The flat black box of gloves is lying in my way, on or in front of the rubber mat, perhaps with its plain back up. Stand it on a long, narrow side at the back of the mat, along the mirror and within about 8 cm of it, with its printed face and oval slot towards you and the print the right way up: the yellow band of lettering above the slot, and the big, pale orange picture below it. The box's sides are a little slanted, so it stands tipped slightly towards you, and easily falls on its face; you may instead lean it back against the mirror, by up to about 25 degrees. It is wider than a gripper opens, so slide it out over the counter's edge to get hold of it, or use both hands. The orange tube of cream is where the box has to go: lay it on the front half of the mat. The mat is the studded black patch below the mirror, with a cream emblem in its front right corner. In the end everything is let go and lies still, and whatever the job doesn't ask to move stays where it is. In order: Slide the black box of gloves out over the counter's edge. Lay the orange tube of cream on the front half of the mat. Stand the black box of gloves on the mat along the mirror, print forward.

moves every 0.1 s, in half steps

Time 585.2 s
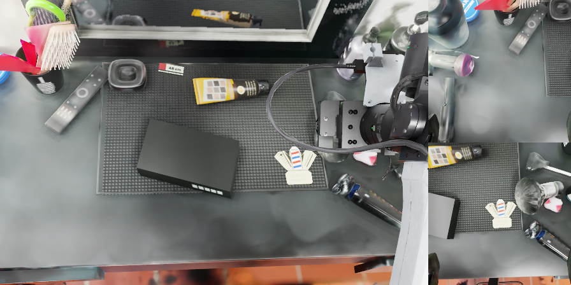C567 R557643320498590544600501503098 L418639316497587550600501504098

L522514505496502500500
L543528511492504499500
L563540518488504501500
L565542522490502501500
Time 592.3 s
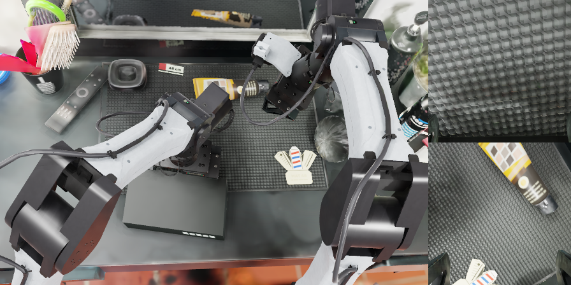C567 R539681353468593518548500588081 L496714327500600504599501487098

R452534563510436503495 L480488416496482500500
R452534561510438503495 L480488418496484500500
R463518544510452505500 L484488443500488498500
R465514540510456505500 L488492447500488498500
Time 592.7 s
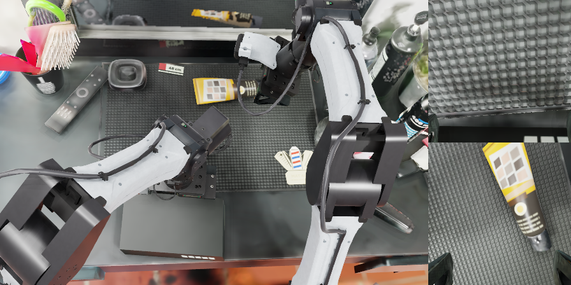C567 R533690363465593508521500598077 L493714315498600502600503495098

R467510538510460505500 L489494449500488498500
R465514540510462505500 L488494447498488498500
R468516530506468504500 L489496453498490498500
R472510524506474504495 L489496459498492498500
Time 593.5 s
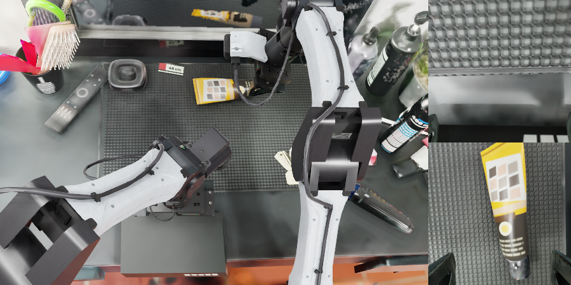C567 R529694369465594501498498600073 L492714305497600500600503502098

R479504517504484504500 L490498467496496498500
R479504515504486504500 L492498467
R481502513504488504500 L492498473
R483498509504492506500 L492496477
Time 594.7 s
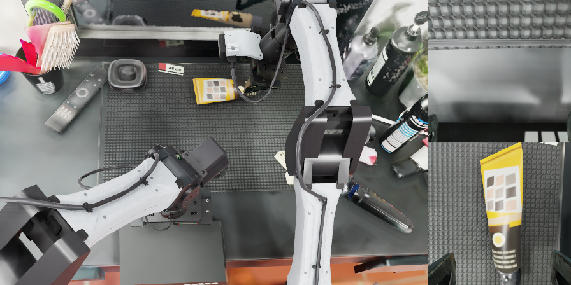C567 R527695371463593500491497600073 L491714301498600499600502504098

hold
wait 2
R498520506498500500500 L499494516510500501500
R495540510496498500500 L498490530516500499500
R491560509492498499500 L500464530530500500500
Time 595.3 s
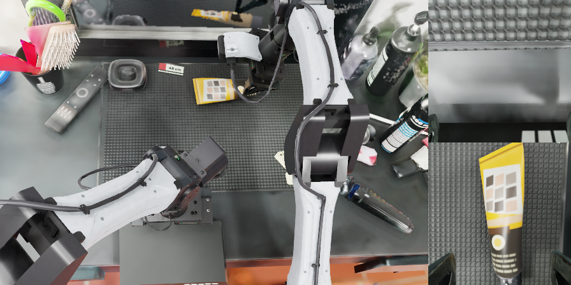C567 R527697372462593499491498600073 L491713301500600500600500504098

R487570509492498499500 L496440530544500505500
R481562507494498500500 L492420526554498506500
R478554500 L488414527558496506500
R484540495 L458428529546494507500
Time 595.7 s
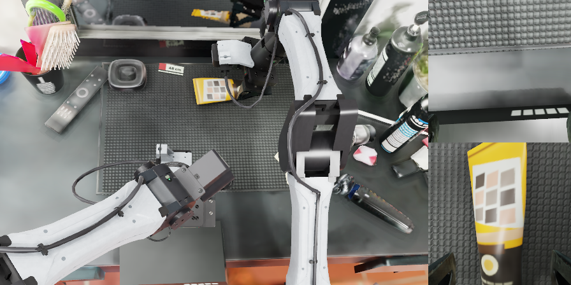C567 R524707373462593496489500599073 L492700302502597524600497501098

R489538491494500500500 L434442530532492508500
R489534491492500499500 L418450528521492509500
R500500500500500500500 L500500500500500500500
R500500500 L500500500500500500500
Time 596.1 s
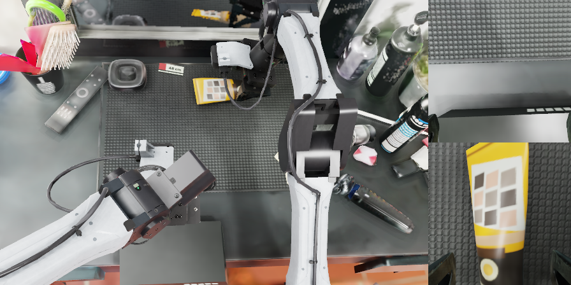C567 R524708373462593496489500599073 L486694303503595532600496502098

L504510500
R500502504 L493502508
R500502504 L495502508
R500502504 L495500508
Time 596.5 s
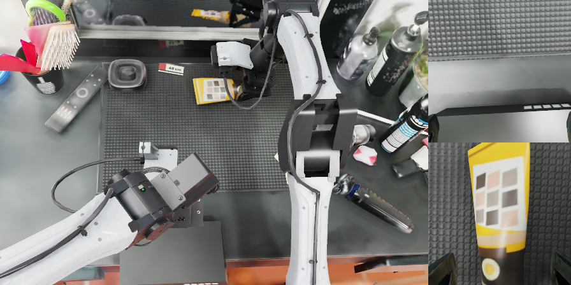C567 R524708373462593495489501599073 L487694303503595531600496501098

R498504502510500501500 L477494518506496506500
R496506502516500501500 L460490529509494511500
R496506494518500499500 L434476530509494513500
R497494482516502499500 L416466528509494513500
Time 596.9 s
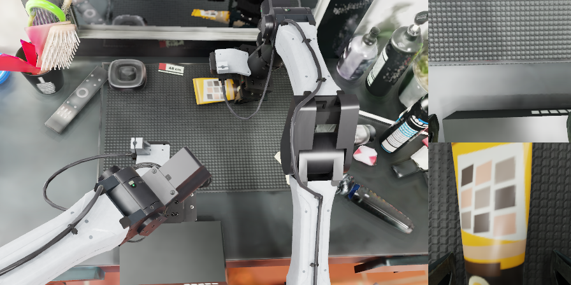C567 R524714374462593501489495599073 L484693304502595532600496503098

R497472486520502499500 L416464524509498511500
R499466490516502499500 L418464520507500511500
R499478490508502499500 L415466516505502510500
R501486492504502498500 L417466512503502510500
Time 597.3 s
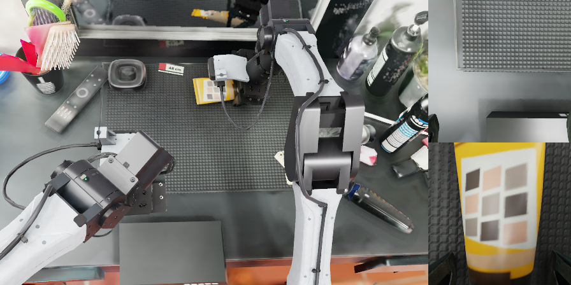C567 R523714374461592508488487598073 L469685307499594535600498507098

R501488492 L417464510503504508500
R498492494 L419464509502506506500
R498498494 L425466509500508504500
R499498492 L427464507500508504500
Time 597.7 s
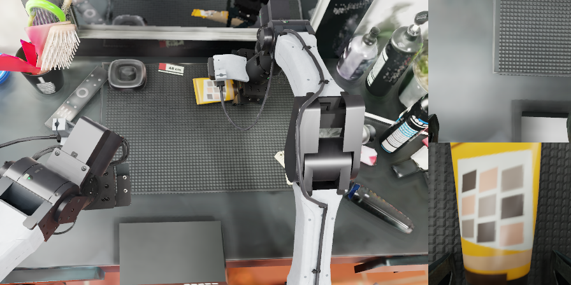C567 R523714374461592509488485598073 L457680307497593536600500509098

R501498490 L429460509500510504500
R501498488 L433454511502510502500
R501498488500502496494 L441448518504510500500
R501498488500502496494 L451448519506512500500
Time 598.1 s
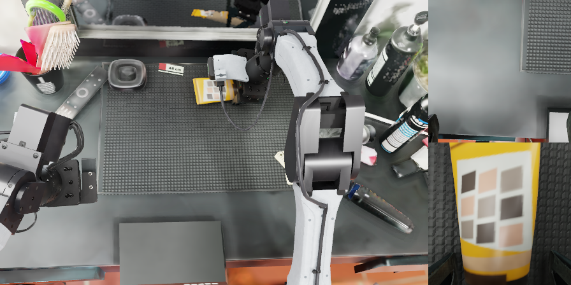C567 R522714374461591510488484598069 L443676307495594534600502509098

R501498488500502496488 L457454517506512500500
R503498490498502496488 L465460516506510500500
R502498494498502496488 L473466514504508500500
R504496498500502498488 L479468515504508500500
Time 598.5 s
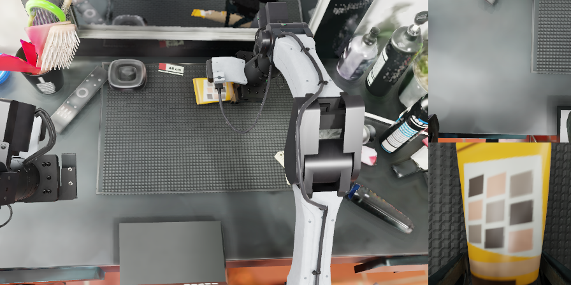C567 R522715373462592509489485598051 L437672307496594534600502507098

R504496498500502498488 L481470515506506500500
R506494500502502498488 L481470515506504500500
R504494504502500500488 L481472513
R504494504502500500488 L481470513
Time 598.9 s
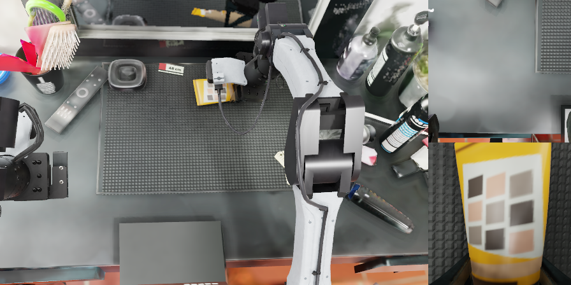C567 R522715372462592509489486598043 L435671307496594534600502506098

R504494504502500500494 L481472513
R504494504502500500494 L483472513
R504494504502500500494 L489476513
R504494504502500500504 L493478514
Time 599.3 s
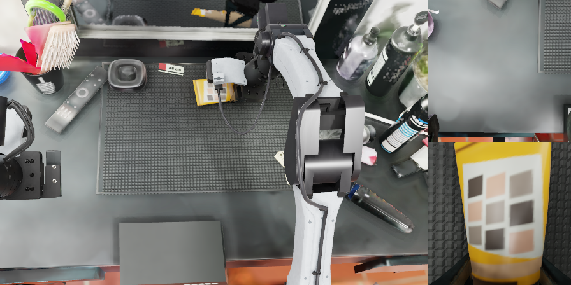C567 R522715372462592509489486598043 L433669307497594535600501506098

R502494504 L495480514
R502494504 L493480514
R500494504 L493482514
R500494504 L493482512
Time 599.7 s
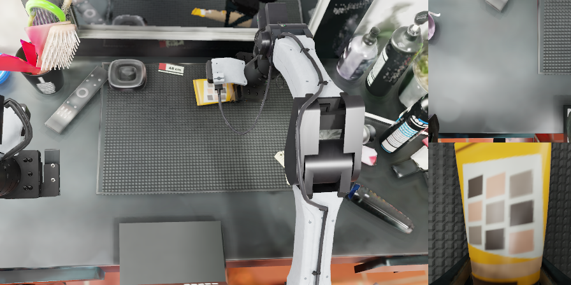C567 R522715372462592509489486598043 L432668308497593536600501505098

R500494504 L497488510
R500494504 L498496506
R500494504 L500500504
R500494504
